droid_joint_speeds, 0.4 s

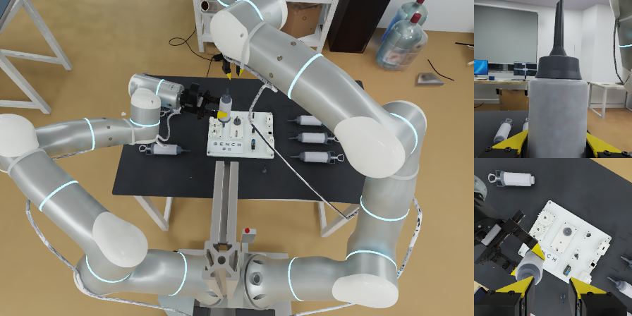R joints 60 -59 -23 64 -11 -3 17, 600 40 388, 0 1 -100, 50 -86 -1, 30. L joints 27 -39 -25 113 -29 40 121, 567 69 238, -17 -98 -8, -99 17 1, 43. Camera -95 20 1034, 49 0 -87, 4 -100 3

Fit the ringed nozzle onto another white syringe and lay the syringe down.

[-0.05, 0.01, -0.02, 0.19, -0.04, 0.20, -0.03, 0.43, -0.10, 0.23, 0.21, -0.06, 0.36, -0.04, -0.25, 0.67]
